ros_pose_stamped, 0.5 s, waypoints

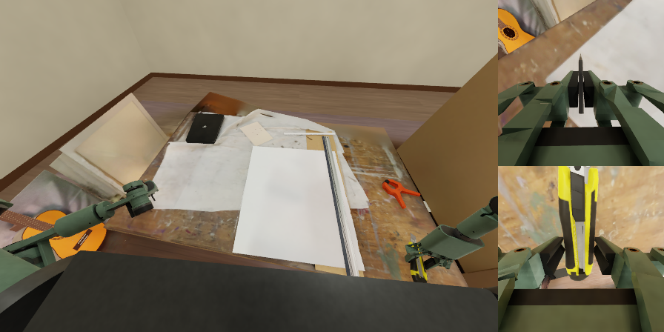R 296 -583 53, -18 5 -98, -33 -94 1, 42. L 507 563 57, 39 42 -82, 73 -68 -1, 6. Base. Head 5 50. Camera 104 4 778, 65 8 -76, 9 -100 -3
right_pose: {position: {x: 0.2958, y: -0.5825, z: 0.0525}, orientation: {x: -0.981, y: 0.169, z: 0.092, w: 0.010}}
right_gripper: {position: 0.0421}
left_pose: {position: {x: 0.5066, y: 0.5633, z: 0.0568}, orientation: {x: -0.874, y: -0.381, z: -0.274, w: 0.123}}
left_gripper: {position: 0.0061}
base: {forward: 0.0000, left: 0.0000, turn_left: 0.000}
head: {pan: 0.087, tilt: 0.873}

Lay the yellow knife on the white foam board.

right_pose: {position: {x: 0.3598, y: -0.4123, z: 0.0550}, orientation: {x: -0.981, y: 0.174, z: 0.089, w: 0.010}}
right_gripper: {position: 0.0000}
left_pose: {position: {x: 0.5066, y: 0.5632, z: 0.0567}, orientation: {x: -0.875, y: -0.380, z: -0.274, w: 0.124}}
left_gripper: {position: 0.0014}
head: {pan: 0.085, tilt: 0.871}
